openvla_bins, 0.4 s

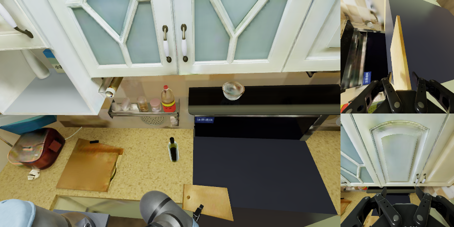R 567 -221 235, 13 -29 95, 99 -1 -14, 87. L 196 607 1146, 58 -43 69, -7 82 57, 66. Camera 1292, -11 -64 -76

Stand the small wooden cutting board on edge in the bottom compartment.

128 128 128 128 128 128 255 130 127 129 128 127 128 76
